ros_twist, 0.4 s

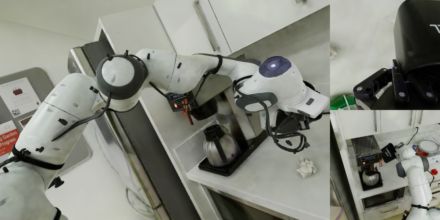R 704 -454 127, 63 1 -78, 78 -1 63, 6. Camera -43 -522 472, 75 65 -11, 54 -71 -45

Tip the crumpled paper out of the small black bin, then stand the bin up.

twist: {linear: {x: 0.022, y: -0.044, z: 0.028}, angular: {x: -0.51, y: 0.00, z: 0.52}}
gripper: {position: 0.000}
